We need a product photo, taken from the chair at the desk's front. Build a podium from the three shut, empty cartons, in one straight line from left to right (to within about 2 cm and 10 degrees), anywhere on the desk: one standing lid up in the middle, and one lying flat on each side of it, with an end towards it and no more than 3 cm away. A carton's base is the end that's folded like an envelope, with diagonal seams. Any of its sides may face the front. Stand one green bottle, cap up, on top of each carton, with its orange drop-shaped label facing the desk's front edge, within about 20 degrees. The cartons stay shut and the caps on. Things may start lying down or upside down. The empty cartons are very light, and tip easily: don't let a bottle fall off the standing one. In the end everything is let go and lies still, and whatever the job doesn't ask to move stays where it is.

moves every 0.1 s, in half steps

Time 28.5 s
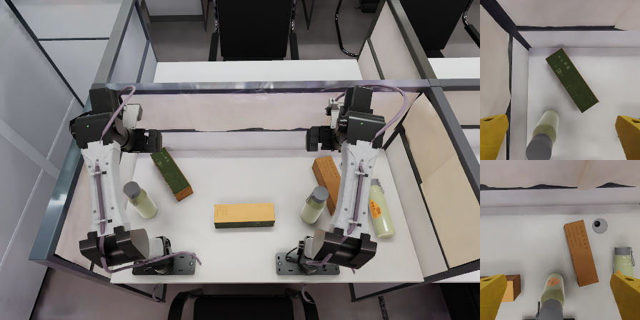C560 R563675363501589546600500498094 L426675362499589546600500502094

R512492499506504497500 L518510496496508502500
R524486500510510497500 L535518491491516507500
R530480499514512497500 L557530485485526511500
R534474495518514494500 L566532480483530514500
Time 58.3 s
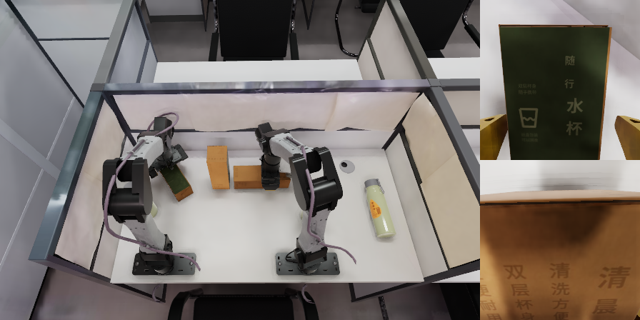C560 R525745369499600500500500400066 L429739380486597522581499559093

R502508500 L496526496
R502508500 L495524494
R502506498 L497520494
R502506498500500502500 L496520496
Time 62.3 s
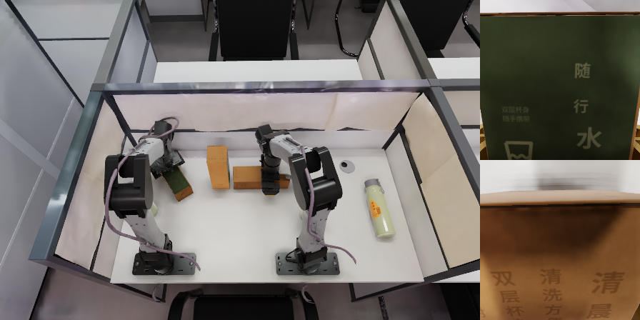C560 R525746368498600498500498400093 L428745380486597519582501558066

R499428508 L500446500502492500500
R497406512508500501500 L500440504508482499500
R498402516512500503500 L501436512512478501500
R509402505514506503500 L502442518516470502500
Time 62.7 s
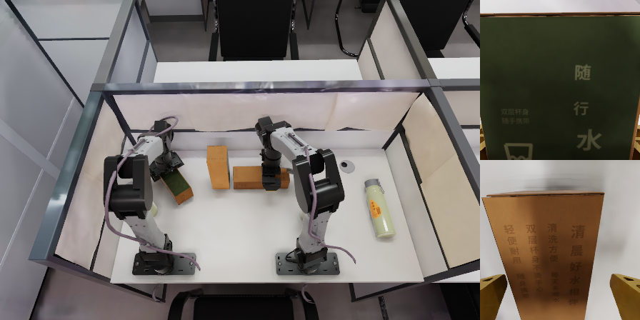C560 R525735368499600496500496400093 L429743375486598512578504562066

R521406488512510501500 L500448522518466502500
R532406479512516499500 L498454518516460504500
R525426492512514499500 L500454520516470504500
R531432487514518499500 L500454522517470506500
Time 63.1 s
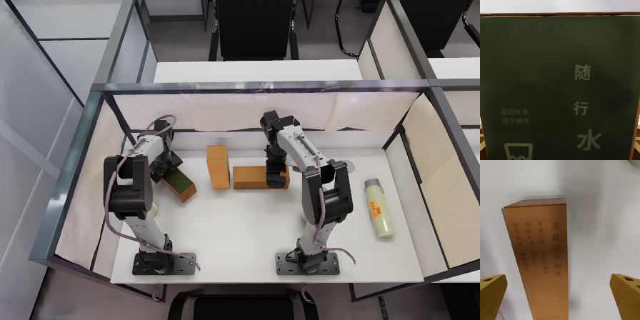C560 R528724364499600498496498400093 L428742374484598510568504574066

R540434474512522497500 L502456522517468506500
R549426461512526497500 L502456520517464506500
R539440470512522497500 L502458522515470507500
R541446466512522497500 L500458520515470507500
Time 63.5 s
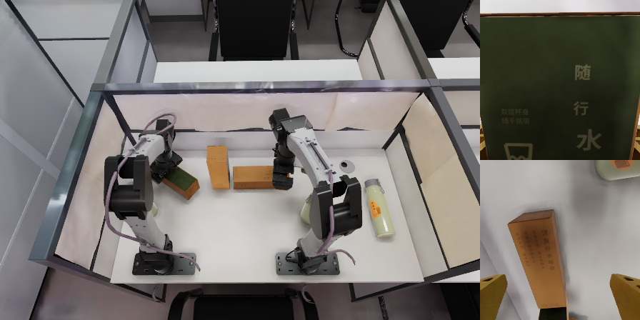C560 R534715359499600502487502401093 L428741374482598508557504582066

R544446458510524495500 L502460518515468507500
R553438447510526495500 L501464514513464507500
R542452460510522497500 L501464516513470507500
R542456460510522497500 L502466518515468509500
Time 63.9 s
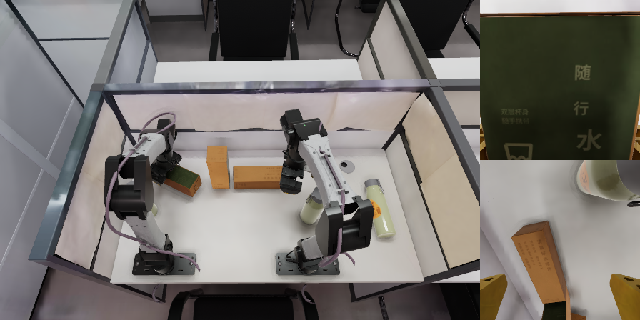C560 R540707353501600506478506403093 L428740373480598506544504590066

R544456452508524497500 L501470514513466509500
R551448441508526497500 L501470510511462509500
R536460458508520497500 L500472516513472507500
R539460464514520495500 L501472514513468507500
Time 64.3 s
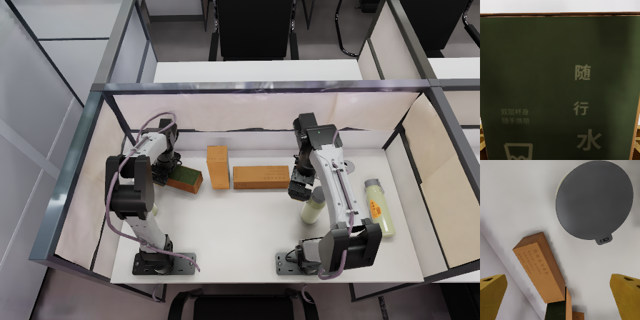C560 R546701345502600507468507405093 L429739371478597503530504595066

R545456464515520493500 L505472508511464507500
R545456464515520491500 L507472507511466507500
R545460468517520488500 L511470507513464505500
R546470474515520487500 L512470503511464505500
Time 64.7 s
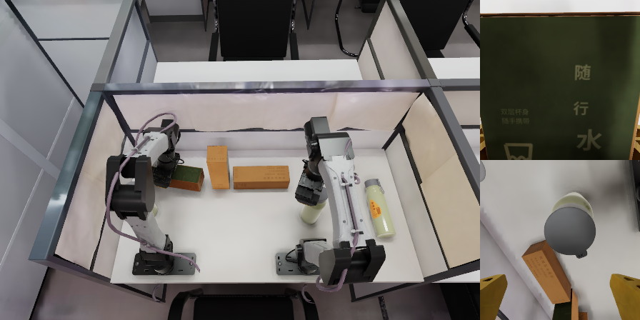C560 R552696340506599513461514409093 L430739368477597498515505599066

R540476476511516489500 L511470507511470505500
R529488483505512491500 L509482515513476505500
R521498488499510492500 L510492517515482505500
R517504490495508494500 L511500513511486505500
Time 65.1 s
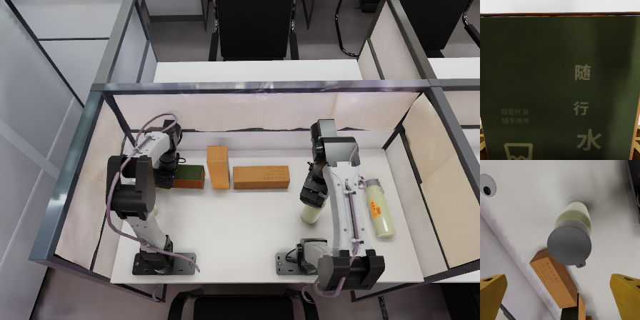C560 R556694338510598515457518412093 L431738368477597498504503600066

R515504489495508494500 L509500509509490505500
R511504489496506496500 L506506503504492504500
R509504491496506496500 L504512502502494504500
R509504491496506496500 L506514499
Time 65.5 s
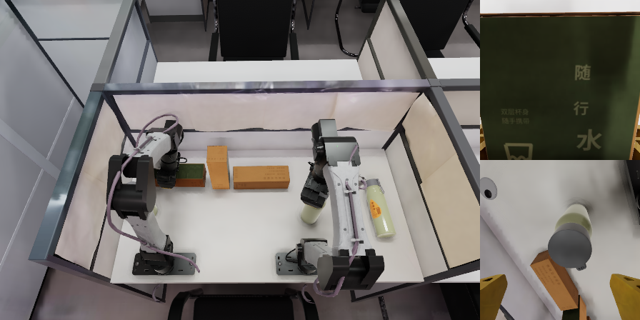C560 R557695338511598515456518412093 L431740369477597499500501600066

R509504491496506496500 L508516499
R507504491498506496500 L508512501
R507502491498506498500 L506506501
R507504489498506498500 L506502499
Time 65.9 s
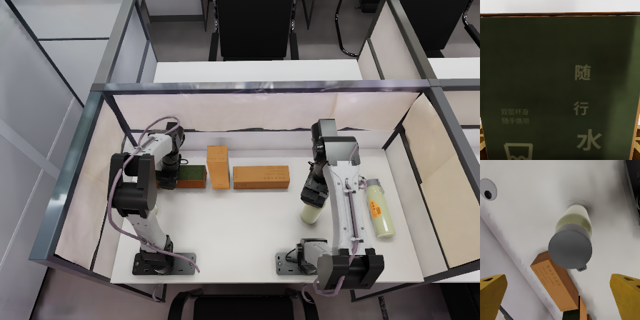C560 R557695338511598514456518412093 L432742368477597499500501600066

R507504489 L504500502
R507504489 L504498502
R507504489 L504498502
R505504489 L504498502
R505504489 L504498502
R505504489 L504498502
R505504489 L504498502
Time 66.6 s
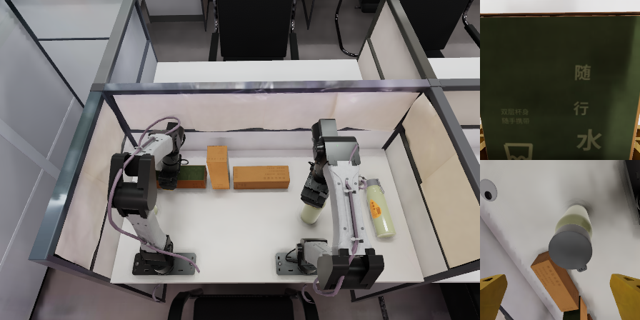C560 R557695338511598514456518412093 L432742368477597499500501600066

R505504489
R505502491
R505500493
R504500496
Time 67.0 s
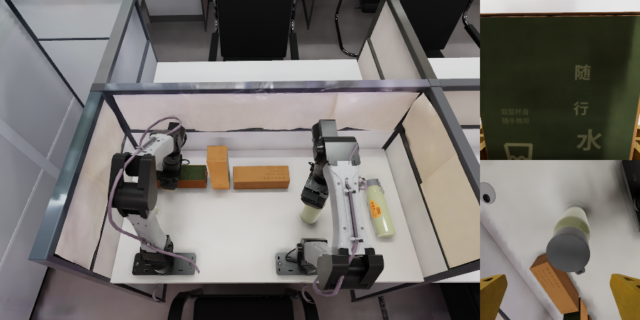C560 R557695338512598513455517412093 L432742369476597499499501600066

R502500496
R502500496
R502498496
R502498496
R502498496
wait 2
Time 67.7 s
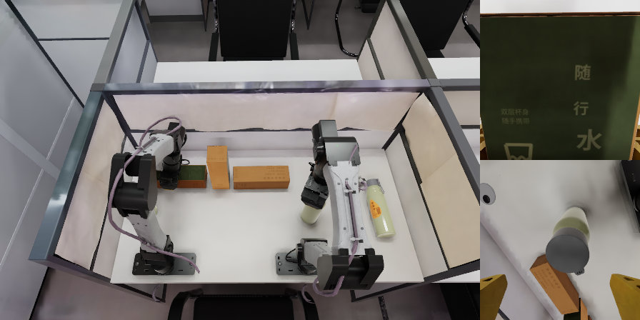C560 R557695337512598513454517413093 L432742369475597499499501600066

hold
hold
hold
hold
R504516496490500499500 L506502499
